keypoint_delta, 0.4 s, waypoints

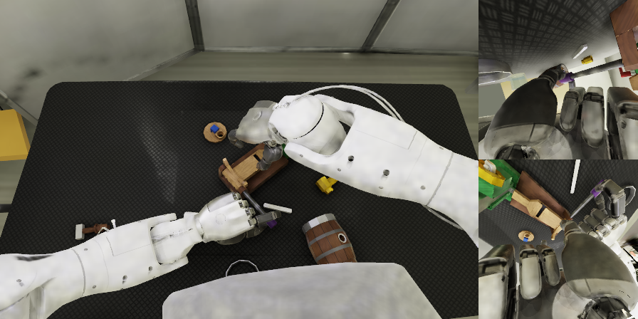R 30 657 324, 2 100 1, 63 0 -78, 54, tips -47 -66 202, -42 -127 202, -18 -77 99, 1 -78 93, 19 -85 82. L 66 734 192, 71 65 25, 50 -73 46, 15, tips -43 86 193, -43 110 195, -21 74 101, -1 77 95, 18 83 84. Camera 786, 0 91 42, 100 0 0

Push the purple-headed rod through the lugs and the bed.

R500500500498500504503500497t500500500i500500500 L496501505491511493507488507t500500500i500500500l500500500
